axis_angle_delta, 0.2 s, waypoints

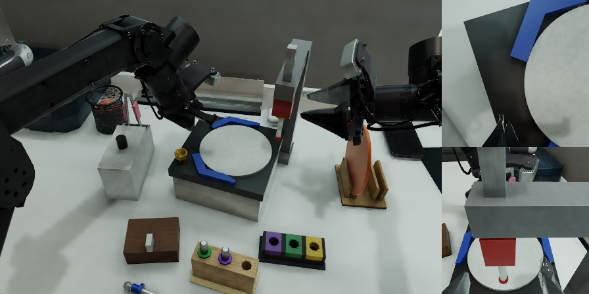R 466 -128 246, 16 94 -30, 99 -16 3, 49. L 488 101 144, 33 -18 -93, -44 -90 1, 0. Camera -26 -71 606, 70 15 -70, 20 -98 0

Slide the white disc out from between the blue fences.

right position: -0.5 0.3 0.7; rotation: 0.67 0.45 0.59 3.0; gripper: 5.0
left position: 0.0 -0.5 -0.5; rotation: 0.52 0.28 -0.81 2.0
